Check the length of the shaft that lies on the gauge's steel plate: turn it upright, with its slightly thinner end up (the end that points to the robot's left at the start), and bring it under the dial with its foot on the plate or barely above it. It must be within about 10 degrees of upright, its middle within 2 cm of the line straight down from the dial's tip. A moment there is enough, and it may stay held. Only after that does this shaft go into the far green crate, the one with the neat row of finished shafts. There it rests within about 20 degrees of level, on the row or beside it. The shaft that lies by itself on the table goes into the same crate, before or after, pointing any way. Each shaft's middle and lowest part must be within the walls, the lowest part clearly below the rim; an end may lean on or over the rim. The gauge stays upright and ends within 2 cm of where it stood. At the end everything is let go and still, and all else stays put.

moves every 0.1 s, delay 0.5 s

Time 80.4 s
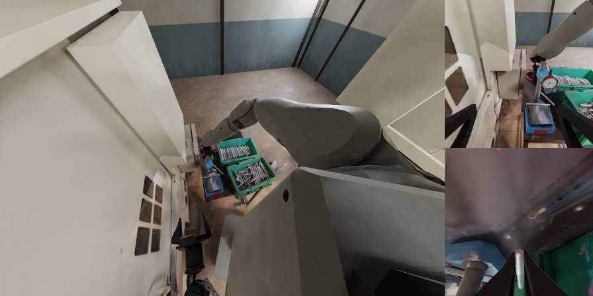C556 R476733373516595472573508568010e539603370 L469644265477516596597499524090e558642135 E423555

R503463500495503509491
R511459501496501508491
R519457504498500506491
R525458509500498502491
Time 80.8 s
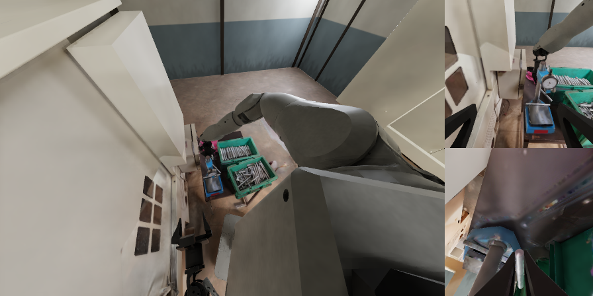C555 R476722380504593463574522563010e547594382 L469642273477516596597499523090e557640142 E423555

R527459514502497500491
R529465517504494499491
R532470519505493498491
R534482521506492497491
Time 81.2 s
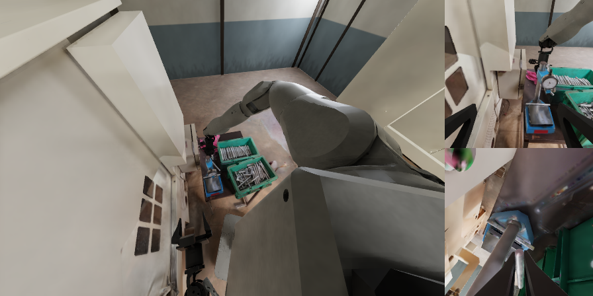C555 R478706378493590457572534560010e557582387 L469642273477516596597499523090e557640142 E423555

R533491521506491498491
R524497515505493498491
R521503513505494498491
R518507513505493500491
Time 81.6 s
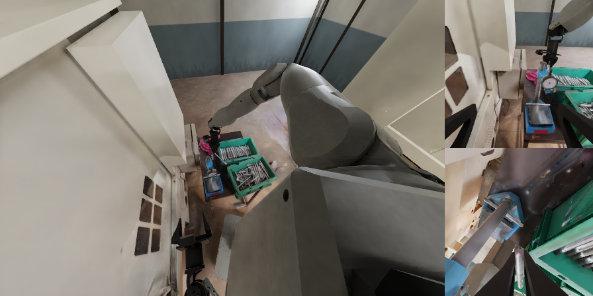C555 R489693385497592462567530567010e566568390 L469642273477516596597499523090e557640142 E423555

R517507513505493500491
R516508512504495500491
R512507510503496500491
R509506509503496501491
